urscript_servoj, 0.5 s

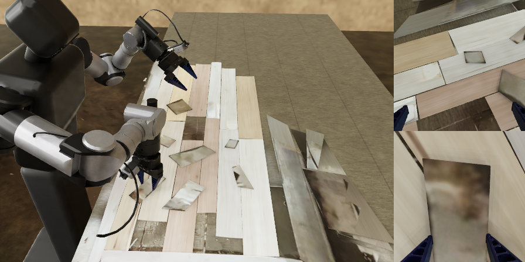R joints -80 -36 73 -100 -77 90 111, 312 -63 19, -9 -15 -98, -86 50 0, 53. L joints -14 48 29 -132 60 89 83, 433 311 238, 77 -23 -60, -29 -96 -2, 103. Camera 565 -887 875, -7 80 -59, 100 8 -1
servoj([-1.3918, -0.6344, 1.2714, -1.7384, -1.3509, 1.5726, 1.9456]) # right
rq_move(124) # right
servoj([-0.2528, 0.8340, 0.4988, -2.3106, 1.0482, 1.5477, 1.4516]) # left
rq_move(0) # left

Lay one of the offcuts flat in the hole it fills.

servoj([-1.4510, -0.7542, 1.2252, -1.6672, -1.4050, 1.6009, 1.6209]) # right
rq_move(142) # right
